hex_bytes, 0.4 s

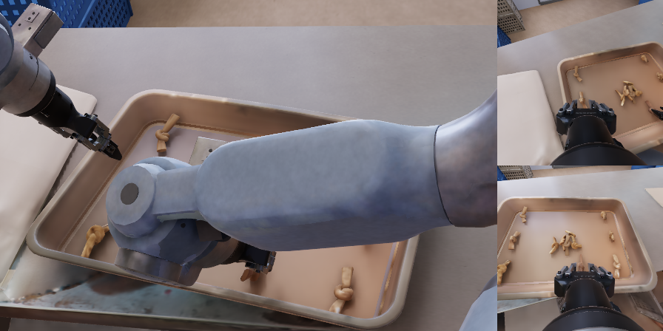R -61 665 522, 20 87 46, 92 -1 -38, 34. L -271 609 696, 25 90 35, 82 0 -58, 34. Camera 705, -7 69 72, 99 11 0

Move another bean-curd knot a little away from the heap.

AAEAB77048C07A86A4A8F7E7C828AA7DF70A843AA7
